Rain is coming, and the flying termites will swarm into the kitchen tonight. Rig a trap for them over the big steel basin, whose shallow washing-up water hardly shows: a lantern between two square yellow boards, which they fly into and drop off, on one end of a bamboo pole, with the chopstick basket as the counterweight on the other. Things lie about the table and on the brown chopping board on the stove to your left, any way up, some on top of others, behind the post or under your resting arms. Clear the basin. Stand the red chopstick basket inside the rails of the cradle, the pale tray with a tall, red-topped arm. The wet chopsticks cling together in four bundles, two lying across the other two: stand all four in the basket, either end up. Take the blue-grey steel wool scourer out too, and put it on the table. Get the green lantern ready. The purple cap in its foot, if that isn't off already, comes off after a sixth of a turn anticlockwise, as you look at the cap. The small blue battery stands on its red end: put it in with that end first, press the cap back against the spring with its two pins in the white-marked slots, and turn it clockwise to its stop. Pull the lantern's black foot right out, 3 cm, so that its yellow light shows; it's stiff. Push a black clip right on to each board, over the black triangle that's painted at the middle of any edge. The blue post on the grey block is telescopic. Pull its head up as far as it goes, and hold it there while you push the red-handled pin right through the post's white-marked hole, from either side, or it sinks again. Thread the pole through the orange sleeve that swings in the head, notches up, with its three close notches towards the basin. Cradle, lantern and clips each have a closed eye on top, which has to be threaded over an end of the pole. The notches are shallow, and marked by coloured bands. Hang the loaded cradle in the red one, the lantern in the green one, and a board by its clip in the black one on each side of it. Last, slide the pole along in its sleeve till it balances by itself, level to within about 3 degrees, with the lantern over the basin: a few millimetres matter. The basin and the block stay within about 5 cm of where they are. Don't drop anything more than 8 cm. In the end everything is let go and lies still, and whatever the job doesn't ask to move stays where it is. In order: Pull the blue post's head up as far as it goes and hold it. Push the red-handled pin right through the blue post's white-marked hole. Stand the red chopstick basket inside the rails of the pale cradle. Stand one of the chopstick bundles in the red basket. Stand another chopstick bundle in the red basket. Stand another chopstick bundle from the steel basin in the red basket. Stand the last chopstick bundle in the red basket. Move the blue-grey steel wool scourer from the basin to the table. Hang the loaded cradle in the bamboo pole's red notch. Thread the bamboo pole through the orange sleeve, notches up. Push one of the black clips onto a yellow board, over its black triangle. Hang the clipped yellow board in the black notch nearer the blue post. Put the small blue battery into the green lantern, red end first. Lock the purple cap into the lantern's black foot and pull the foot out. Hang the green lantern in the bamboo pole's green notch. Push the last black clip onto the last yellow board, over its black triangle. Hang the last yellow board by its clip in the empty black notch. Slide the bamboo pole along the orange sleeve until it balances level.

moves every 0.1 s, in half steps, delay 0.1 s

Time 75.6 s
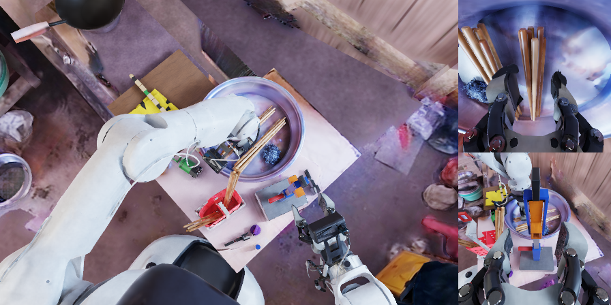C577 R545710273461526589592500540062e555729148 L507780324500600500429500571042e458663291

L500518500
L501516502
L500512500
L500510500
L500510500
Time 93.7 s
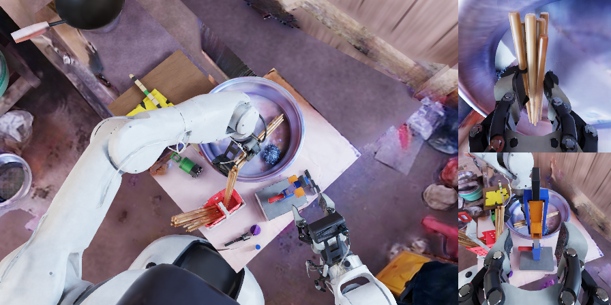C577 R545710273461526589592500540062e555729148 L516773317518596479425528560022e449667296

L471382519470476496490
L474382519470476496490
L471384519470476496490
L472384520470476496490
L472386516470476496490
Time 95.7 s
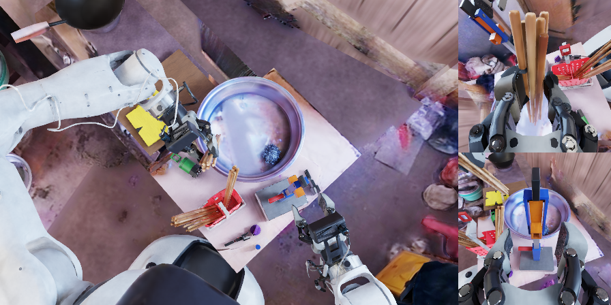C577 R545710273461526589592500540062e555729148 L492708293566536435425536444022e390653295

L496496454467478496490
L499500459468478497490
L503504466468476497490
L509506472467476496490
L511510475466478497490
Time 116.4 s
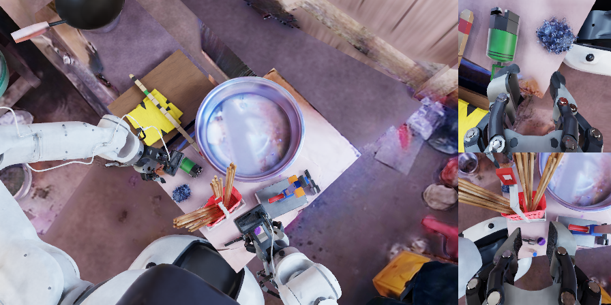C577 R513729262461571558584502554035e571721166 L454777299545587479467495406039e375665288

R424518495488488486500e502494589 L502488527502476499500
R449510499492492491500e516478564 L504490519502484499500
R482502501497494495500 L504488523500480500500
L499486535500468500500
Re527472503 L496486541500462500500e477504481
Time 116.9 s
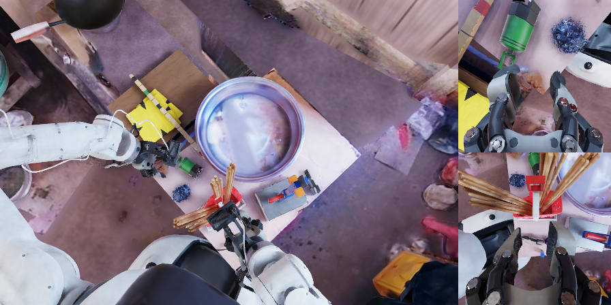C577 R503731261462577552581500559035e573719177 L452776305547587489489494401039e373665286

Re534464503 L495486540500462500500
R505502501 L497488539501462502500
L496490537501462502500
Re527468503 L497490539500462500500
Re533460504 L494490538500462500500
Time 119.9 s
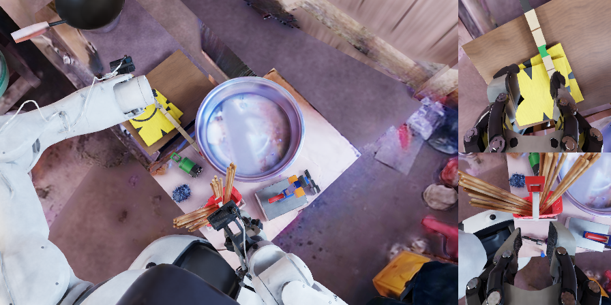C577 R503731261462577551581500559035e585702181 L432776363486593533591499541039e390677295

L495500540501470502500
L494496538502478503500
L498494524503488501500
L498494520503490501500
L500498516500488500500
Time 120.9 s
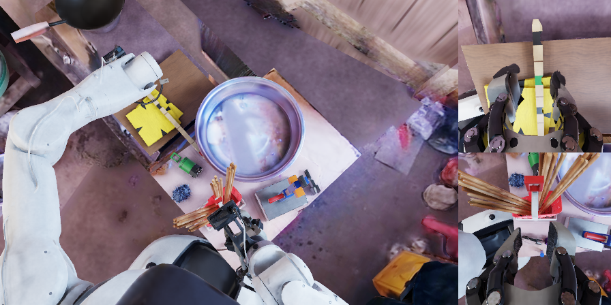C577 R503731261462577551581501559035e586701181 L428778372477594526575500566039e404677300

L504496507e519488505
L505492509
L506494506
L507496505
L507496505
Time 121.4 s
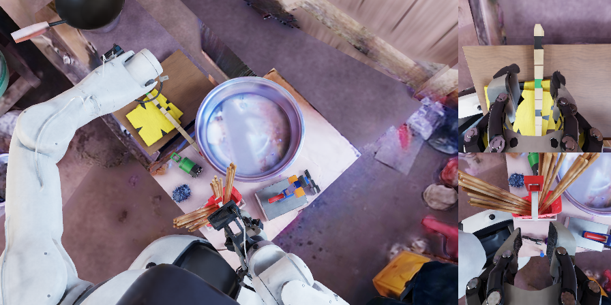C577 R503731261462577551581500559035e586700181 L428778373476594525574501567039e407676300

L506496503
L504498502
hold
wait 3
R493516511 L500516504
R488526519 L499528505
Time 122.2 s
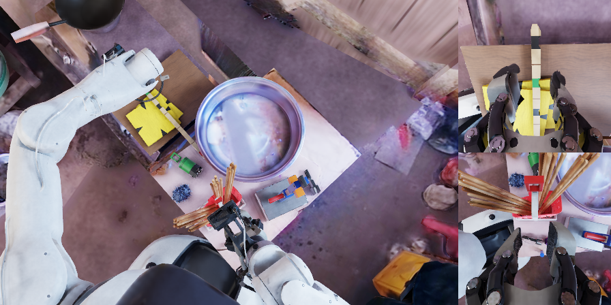C577 R503731262462577552581500559035e586700181 L429778373476594526574500567039e408677300

R485530518 L493532504
R487524514 L490528503501500502500
R490520510 L492522502
R491516508 L493518500e517500502
R492512507 L494516501e520498502
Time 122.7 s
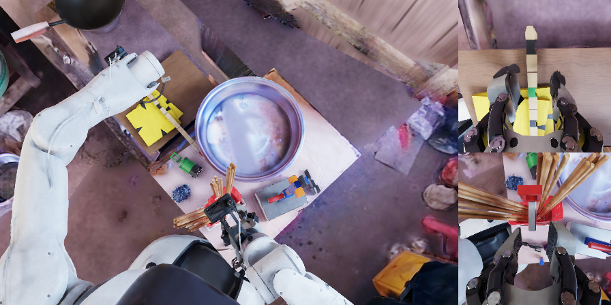C577 R500737266462577552581500559035e584702185 L429784375477594527574499567039e412680300

R492512507 L490510506
R492512507 L491510505
R492512507 L491514501
R494510506 L493512500
R495506503502498499465 L493506500501500502461
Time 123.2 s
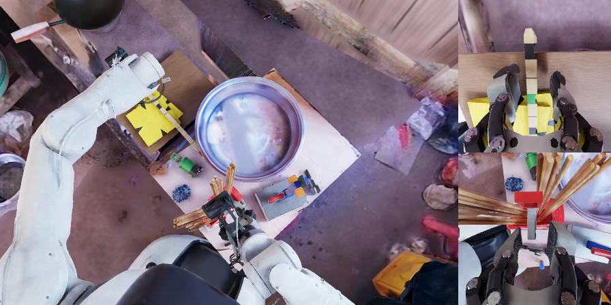C577 R499740268462577552581500559035e583704186 L428787376477594527574499567039e415681300

R497502499502498499465 L496502500501500502461
R496500498500500500478 L496502498498500501474e505496501
R497500499500500500490 L496502498498500501486
R497500499500500500490 L497502499501500502486
R499500498500498500490 L497502499500500500486
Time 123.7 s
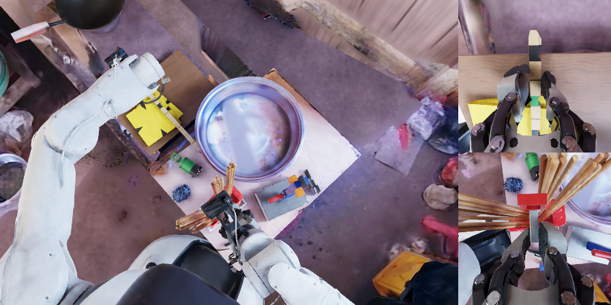C577 R499740268463577552581500559011e583704186 L428787376476593528574499567015e416681300

L498502497
hold
hold
hold
hold
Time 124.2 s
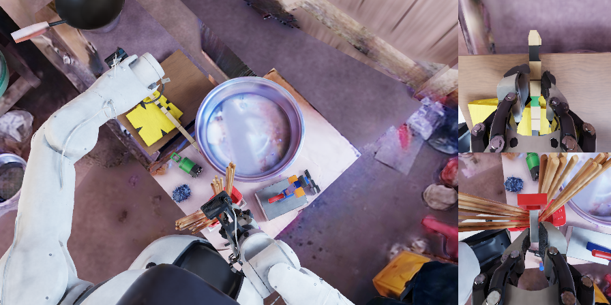C577 R499740268462577552581500559011e583704186 L428787376477593527574499567015e415681300

R500480500 L487492494
R500460500 L477482488
R499444505 L475464489
R498440508 L483450491
R500442507 L493440495
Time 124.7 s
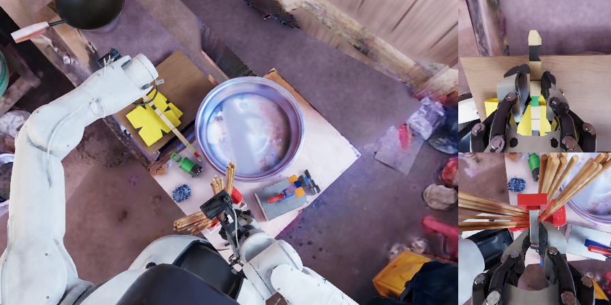C577 R499733267462578550580501559011e583702189 L423782373475593526574501567015e408675301

R500444507 L498432497
R500462507 L504454502e487462501
R499482505 L507480505e501478502
R499494503 L502496503
R499494503 L506496503
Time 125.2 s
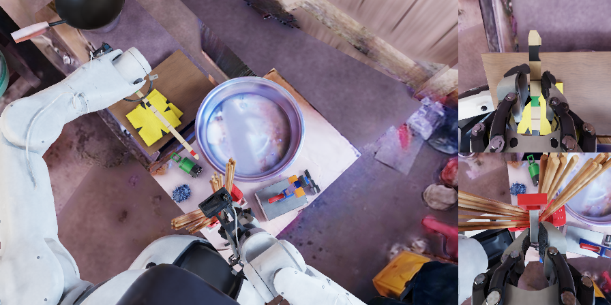C577 R499726267462577551580500559011e584699191 L422774372476593526574500567015e403668301

R499494503 L506496503
R499494503 L505496504
R499496503 L504498502
L504498502
hold
hold
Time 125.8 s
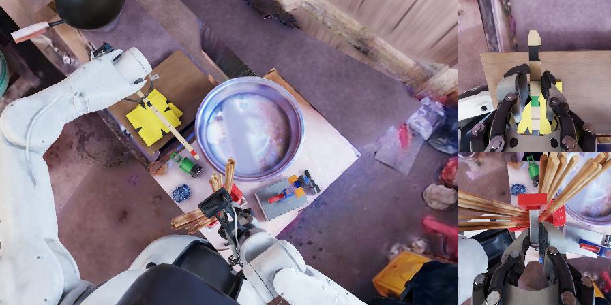C577 R499726268462577551580500559011e584699190 L422773372476593527574500567015e402668300

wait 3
R515496482500492500490 L518488483508504486490
R530494464500482500490 L533478465517508474490
R548494452500476500490 L539476455518508467490
R554494449500474500490 L541476456516508468490
R541496463497484499490 L529482470509506479490
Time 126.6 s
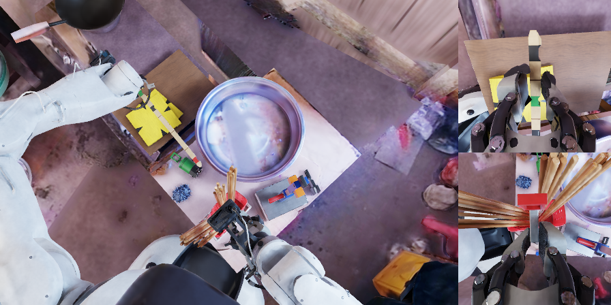C577 R504724260454576546570500571011e588696180 L429769367494592539576479562015e389664296

R542498464497488499490 L529482474509506479490
R548496454500482500490 L540478477515506473490
R545498465500490500490 L529484479511504480490
R548500470 L533484481509504479490
R553500463498498501490 L544478484512506472490
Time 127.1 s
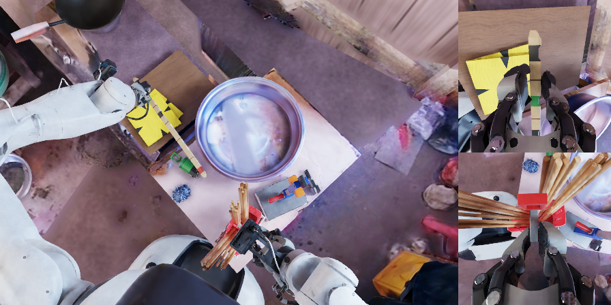C577 R515722251449576540561499579011e592689163 L438764362514587548572458555015e379663290

R548504470 L533484486509504479490
R550504474497506499490 L538486490509504479490
R558502469498510501490 L554480497512504472490
R551504476497510499490 L541486495509504479490
R548506475497510499490 L540486502507504480490
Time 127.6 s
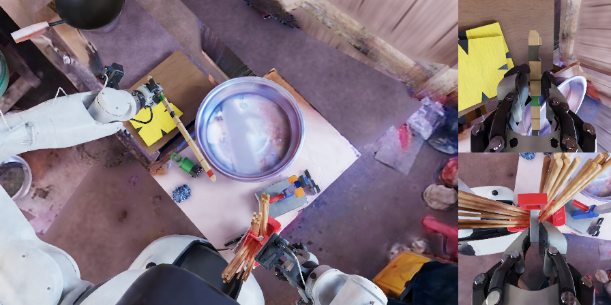C577 R529722244452577542564499576011e590679146 L450758360536575556562436546015e376664288

R550504471498510501490 L554480510508502474490
R552506475497512499490 L553482511508502477490
R548506475498512501490 L553486511506502478490
R549508472498514501490 L557482516507502475490
R553512472497514499490 L559482515508502477490
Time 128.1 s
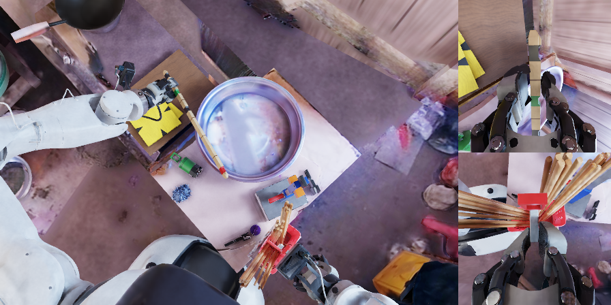C577 R539722239454576546570499571011e586670134 L463753364551562560548422540015e378666290

R548512470498514501490 L559482515508502477490e520526511
R548514468497516502490 L564482514508502474490e523532512
R546516467496516500490 L559482510507500475490
R544516468498516501490e468450468 L559484506508500477490
R545516465498518501490e463448468 L564480507510498473490
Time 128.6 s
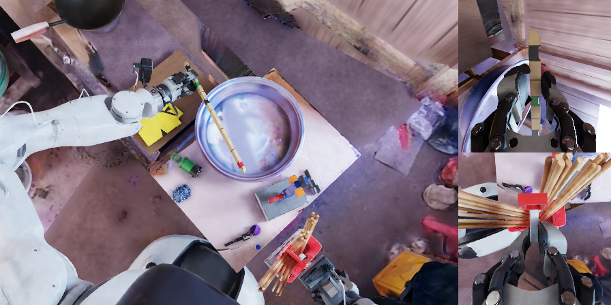C577 R550725232461576551578499562011e579660123 L479747367564544563530410533015e384672293

R542518464496516500490 L559484506508498477490
R540518465497518502490 L558486504508498477490
R540516465498518501490 L558480504509498476490
R541516467498518501490 L556484500509498479490
R526510481498512501490 L531494501505498488490
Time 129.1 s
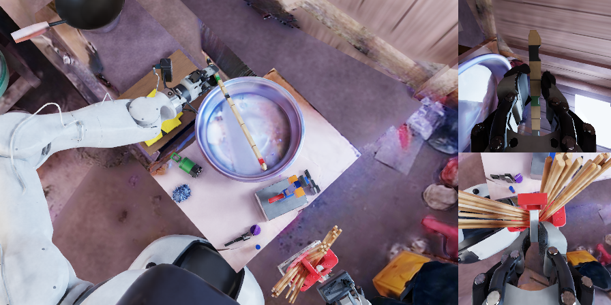C577 R560728225468576556586499550011e571651117 L494741369571523567509403524015e393678296

R521508484498508501490 L525496499504498491490e513524499
R521508484498508501490 L524492502503498489490e515526498
R522508483498510501490 L529492497503500489490
R517506486498508501490 L521496500502498492490
R514506488498506501490 L518498499503498494490
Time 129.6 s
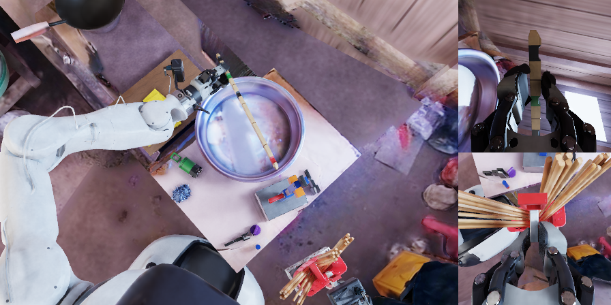C577 R565729221472576558590500544011e567648115 L501738369572514568499402520015e398683297

R513506490500506500490 L515498498503500494490
R513504490 L512498500501500495490
R513504490498506501490 L512498500501498495490
R512504489498506501490 L513496499501498495490
R508504491 L511500498
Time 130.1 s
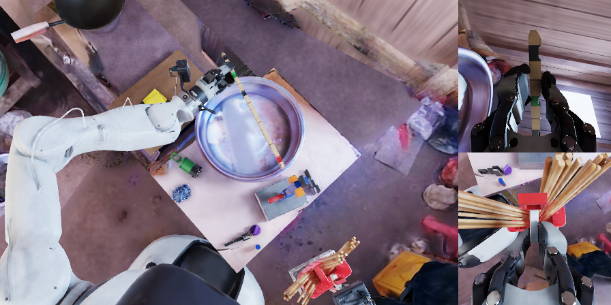C577 R567730219474577559591500541011e566647114 L505736369572507569493402518015e402685297

R506504494
R503502498
R503502498
R503502498
R503502498
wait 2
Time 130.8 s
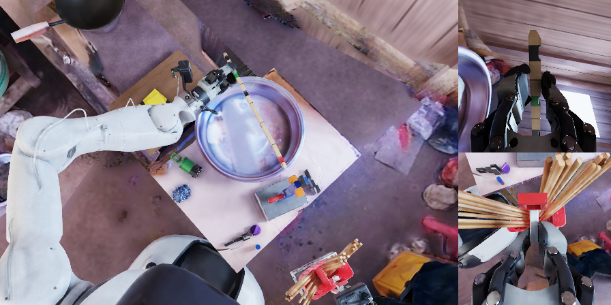C577 R568731219475577559592500540011e565646114 L506737369572507569493402518015e403686297

hold
L503498489
L508496477502498499490
L511494471
L509498472
L508498477
L504500484
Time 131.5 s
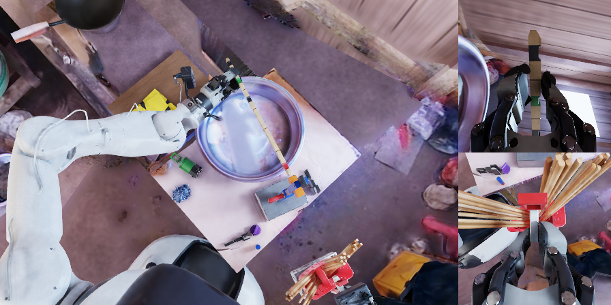C577 R568731219475577559592500540011e565646114 L508736364571506570492402517015e403686297

L504498486
L505498485
L507500484
L504502484
L505502485e495510496
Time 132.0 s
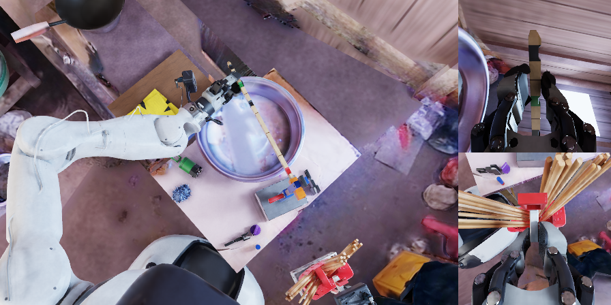C577 R568731219475577559592500540011e565646114 L509735361570506571492402517015e403686297

L507502484e495510496
L504504486
L502504487
L502504492
L500504496
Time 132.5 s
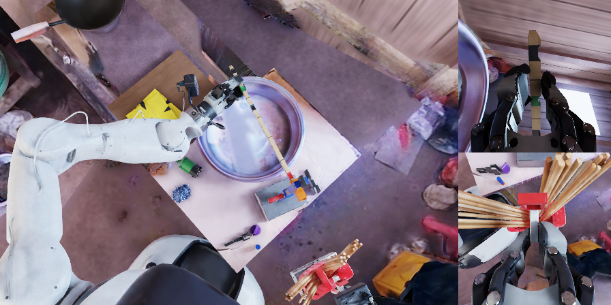C577 R568731219475577559592500540011e565646114 L510735358571506570492402517015e402687297

L501504497
L501504497
L501504497
L499504498
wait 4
L503500494
L505500485
L510500481
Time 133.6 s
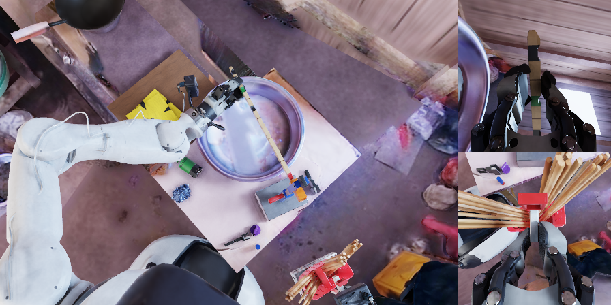C577 R568731219475577559592500540011e565646114 L510736357571506570492402517014e402687297

L510498478
L513496474
L514494471
L516492472
L514494476
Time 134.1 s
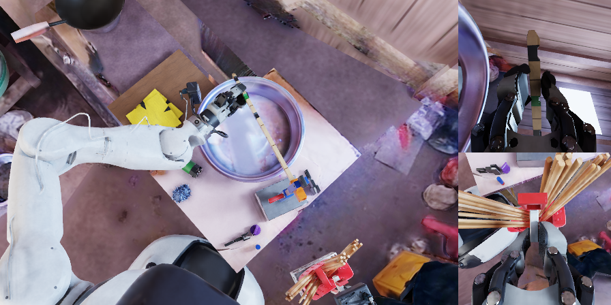C577 R568731219475577559592500540011e565646114 L512735352570507571492402517015e403687297

L517494474
L517496477
L518494476
L519494473
L522494469e502510496
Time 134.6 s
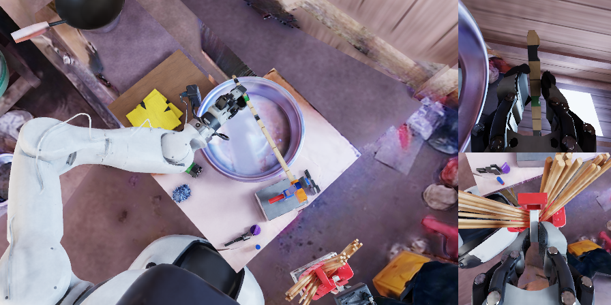C577 R568731219475577559592500540011e565646114 L513734351569506572492402516015e403687297

L524496465e502512496
L520500470
L518500476
L518500478
L516498479
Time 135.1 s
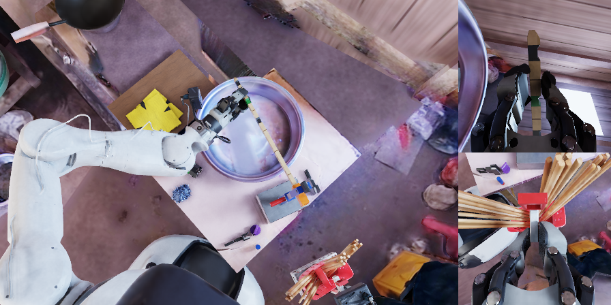C577 R568731219475577559592500540011e565646114 L514734349569506572492402516015e403688296

L516498479
L517498481
L517498481
L517498481
L517498481
L517498481
L517498481
L517498481
L517498481
L517498481
L512498489499504498490
L509496495500502500490
L509496495
L505496497
L504494502
L496494509
L496488514504500500490
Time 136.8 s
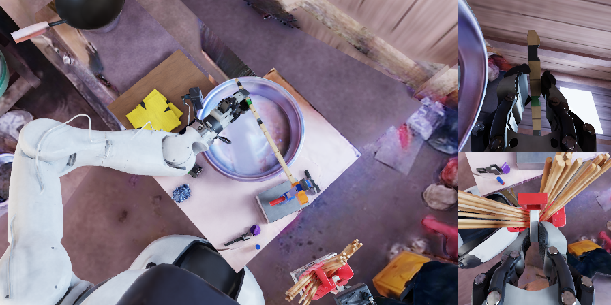C577 R568731219475577559592500540011e565646114 L514734348570507571493402516015e403688296

L496486516505500501490
L496488514
L496494509
L497496506
L497496506
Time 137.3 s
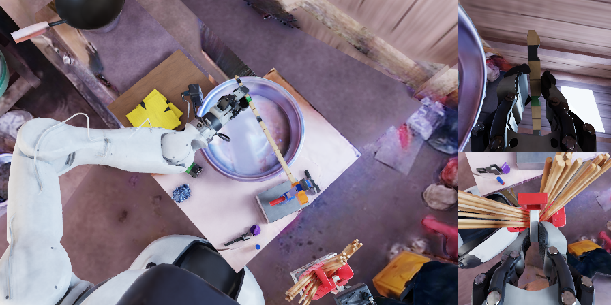C577 R568731219475577559592500540011e565646114 L514732350571506570494401514015e402687296

L496496505
L498496504
L499496503
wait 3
L502498496
L505496493
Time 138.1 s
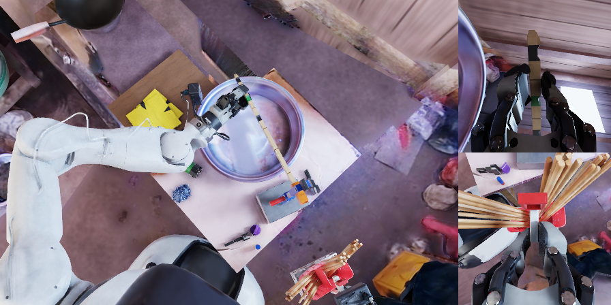C577 R568731219475577559592500540011e565646114 L514732350570506571494401514015e402687297

L507496489
L510496485
L510496485
L509496483
L509496483
